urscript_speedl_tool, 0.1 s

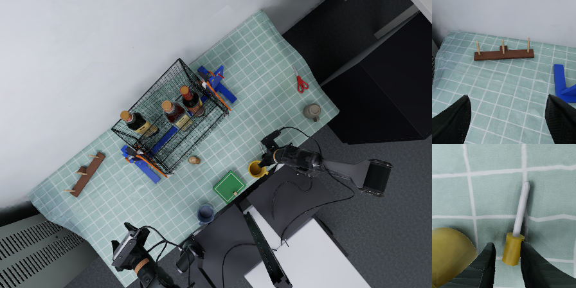R 219 1059 -15, -18 98 -5, 82 18 55, 22. L -305 785 -263, -69 56 46, 58 5 81, 60. Camera 1085, 0 100 4, 100 0 0

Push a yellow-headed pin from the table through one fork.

speedl(in_tool([0.003, -0.001, -0.002, 0.00, 0.00, 0.00]), a=5) # right
rq_move(210) # right
speedl(in_tool([0.000, 0.000, 0.000, 0.00, 0.00, 0.00]), a=5) # left
rq_move(102) # left
